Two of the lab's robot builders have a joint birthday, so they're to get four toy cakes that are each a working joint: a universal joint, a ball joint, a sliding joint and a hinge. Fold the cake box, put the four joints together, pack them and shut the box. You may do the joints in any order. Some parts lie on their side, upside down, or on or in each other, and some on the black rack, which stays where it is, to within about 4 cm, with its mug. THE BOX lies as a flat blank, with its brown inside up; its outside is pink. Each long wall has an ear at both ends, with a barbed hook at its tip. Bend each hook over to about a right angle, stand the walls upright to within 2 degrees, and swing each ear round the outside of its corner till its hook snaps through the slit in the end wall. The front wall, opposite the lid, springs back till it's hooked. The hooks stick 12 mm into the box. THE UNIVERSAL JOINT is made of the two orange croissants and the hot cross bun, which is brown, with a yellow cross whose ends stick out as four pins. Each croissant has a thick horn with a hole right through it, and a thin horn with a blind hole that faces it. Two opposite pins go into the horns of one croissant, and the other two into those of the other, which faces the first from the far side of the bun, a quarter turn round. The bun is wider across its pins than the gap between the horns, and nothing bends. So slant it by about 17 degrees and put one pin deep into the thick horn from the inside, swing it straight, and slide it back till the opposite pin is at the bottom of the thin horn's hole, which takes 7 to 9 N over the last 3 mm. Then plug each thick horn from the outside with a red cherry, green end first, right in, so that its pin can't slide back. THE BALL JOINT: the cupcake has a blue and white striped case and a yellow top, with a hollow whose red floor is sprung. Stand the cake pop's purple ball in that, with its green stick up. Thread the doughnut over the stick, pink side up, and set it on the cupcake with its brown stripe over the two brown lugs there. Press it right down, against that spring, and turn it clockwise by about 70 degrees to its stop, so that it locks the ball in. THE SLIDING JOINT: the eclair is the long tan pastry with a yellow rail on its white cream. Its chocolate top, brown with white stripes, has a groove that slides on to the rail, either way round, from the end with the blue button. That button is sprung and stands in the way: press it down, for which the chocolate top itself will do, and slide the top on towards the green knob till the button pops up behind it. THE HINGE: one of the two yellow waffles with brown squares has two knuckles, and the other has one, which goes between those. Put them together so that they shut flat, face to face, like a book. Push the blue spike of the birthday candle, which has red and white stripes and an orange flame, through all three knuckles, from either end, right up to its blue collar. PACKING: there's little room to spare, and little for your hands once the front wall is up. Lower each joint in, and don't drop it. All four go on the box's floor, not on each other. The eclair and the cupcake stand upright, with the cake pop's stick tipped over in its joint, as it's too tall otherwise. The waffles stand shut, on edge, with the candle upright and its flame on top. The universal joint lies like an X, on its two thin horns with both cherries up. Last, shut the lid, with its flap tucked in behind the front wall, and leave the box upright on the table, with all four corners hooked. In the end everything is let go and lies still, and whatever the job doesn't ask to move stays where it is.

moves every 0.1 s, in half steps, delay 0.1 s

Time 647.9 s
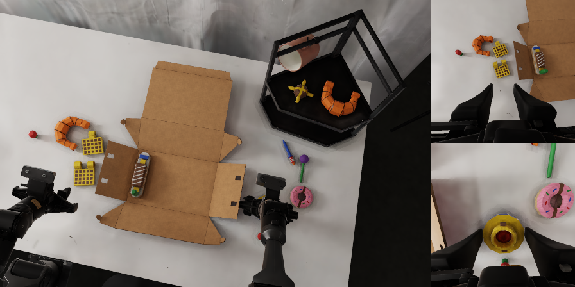C574 R538812293504598517598500479074 L397779301514586549596500473044

R500498500500500500460
R500498500500500500460
R500498500500500500460
hold
